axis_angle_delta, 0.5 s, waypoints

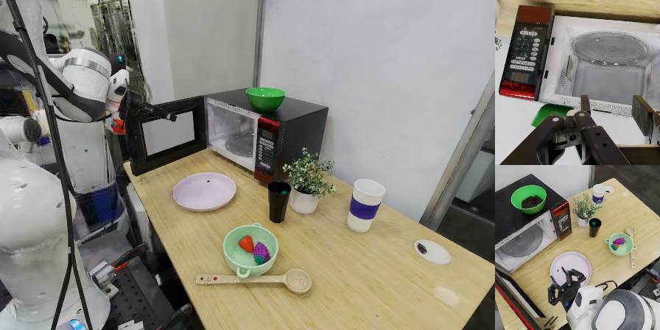R 432 321 304, 85 -13 -51, 6 99 -15, 45. Camera 58 -475 598, 59 63 -50, 74 -68 1

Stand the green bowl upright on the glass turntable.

position: 15.7 -2.2 8.0; rotation: -0.63 0.03 0.78 11.8; gripper: 4.0
